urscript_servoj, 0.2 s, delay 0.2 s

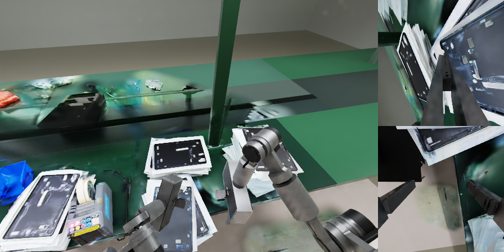R joints 141 -92 -123 -83 33 123 -47, 423 -126 123, 1 7 -100, 100 0 1, 75. L joints -85 -100 153 -102 35 71 56, 506 37 91, 64 -30 -71, -64 30 -71, 1. Torso joints 621. Base. Camera 142 1 754, 75 0 -66, 0 -100 0
servoj([2.4597, -1.6096, -2.1409, -1.4505, 0.5689, 2.1425, -0.8129]) # right
rq_move(46) # right
servoj([-1.4841, -1.7517, 2.6632, -1.7864, 0.6037, 1.2455, 0.9727]) # left
rq_move(253) # left
set_torso([0.621])
set_base([0.000, 0.000, 0.0000])

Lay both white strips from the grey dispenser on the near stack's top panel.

rq_move(50) # right
servoj([-1.4515, -1.7610, 2.6105, -1.7159, 0.6179, 1.1436, 0.9860]) # left
rq_move(255) # left
